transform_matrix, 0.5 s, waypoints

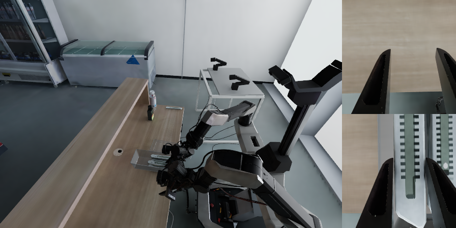R 502 27 72, 67 4 -74, -6 -99 -11, 22. L 500 204 136, 71 -4 -70, -6 -100 0, 33. Camera 422 538 864, 8 -78 -62, -99 -11 0
right matrix: 0.739 -0.057 0.672 0.502 -0.116 -0.992 0.043 0.027 0.664 -0.110 -0.740 0.072; gripper: 0.022
left matrix: 0.701 -0.061 0.711 0.500 -0.042 -0.998 -0.045 0.204 0.712 0.001 -0.702 0.136; gripper: 0.033

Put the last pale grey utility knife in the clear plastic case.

right matrix: 0.737 -0.066 0.673 0.505 -0.123 -0.992 0.038 0.025 0.664 -0.111 -0.739 0.066; gripper: 0.037
left matrix: 0.701 -0.062 0.711 0.500 -0.043 -0.998 -0.045 0.204 0.712 0.002 -0.702 0.136; gripper: 0.034
